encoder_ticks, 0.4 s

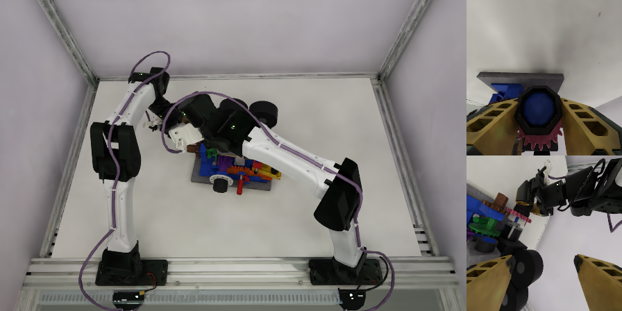R joints 56 113 113 -44 28 -77, 360 91 269, 74 27 -62, 50 39 77, 81. L joints -8 132 117 -74 28 -91, 441 169 86, -5 -46 -89, 99 -11 1, 50. Camera -159 -4 966, 49 2 -87, 0 -100 -2
2682,3335,3336,1548,2362,1166,81,1960,3548,3378,1212,2363,1012,50

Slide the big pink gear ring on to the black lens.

2682,3335,3336,1548,2362,1166,82,1949,3554,3387,1214,2361,1005,9
